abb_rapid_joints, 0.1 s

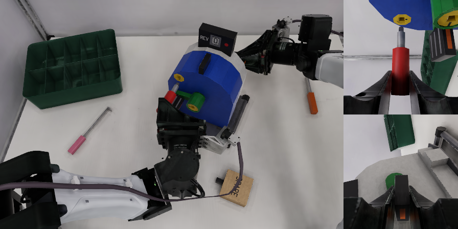R joints 2 124 84 5 -59 62, 488 -123 160, 39 88 -28, -13 -25 -96, 18. L joints -65 101 40 58 -67 89, 303 58 210, 100 2 -1, -1 0 -100, 22. Camera -3 6 703, 50 7 -86, 4 -100 -5
T_ROB_R: MoveAbsJ [2.4,123.5,84.5,5.4,-59.2,61.9], vmax, fine, tool0;
T_ROB_R: g_MoveTo 18.2;
T_ROB_L: MoveAbsJ [-65.2,101.0,40.5,58.1,-66.5,88.8], vmax, fine, tool0;
T_ROB_L: g_MoveTo 21.8;

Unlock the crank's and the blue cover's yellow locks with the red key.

T_ROB_R: MoveAbsJ [2.4,122.4,84.9,5.2,-60.3,61.5], vmax, fine, tool0;
T_ROB_R: g_MoveTo 18.9;
T_ROB_L: g_MoveTo 0.0;
